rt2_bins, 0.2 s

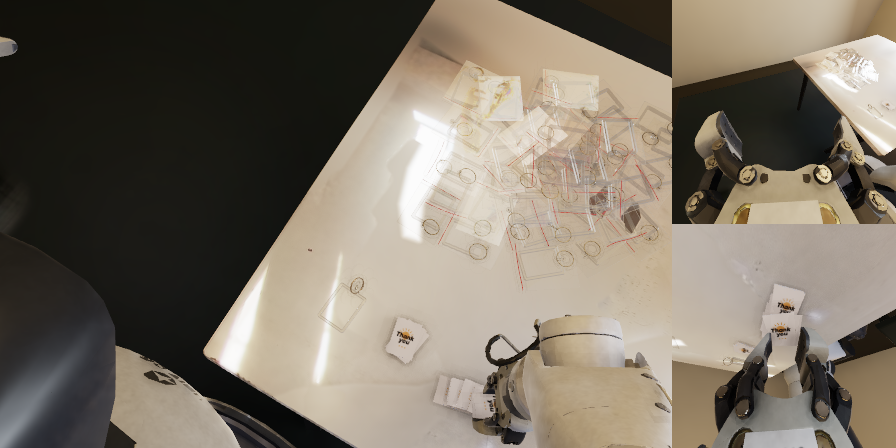R 347 -268 49, -6 14 -99, -84 -55 -3, 32. L 354 458 309, 90 -34 -28, -35 -94 2, 126. Camera 115 -188 962, 33 23 -92, 57 -82 0

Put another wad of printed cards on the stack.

0 130 140 128 125 123 160 214 128 128 128 128 128 128 0
